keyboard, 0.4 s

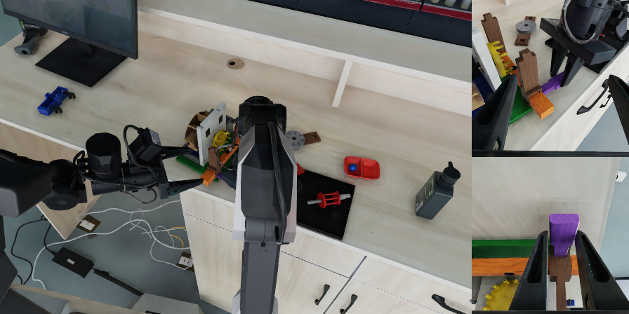R 7 674 477, -26 95 17, -55 0 -84, 21. L -81 587 450, 93 15 33, 33 0 -94, 80. Camera 704, 1 78 63, 100 -2 0

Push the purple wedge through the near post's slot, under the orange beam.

R> a7 r2 w5 x11
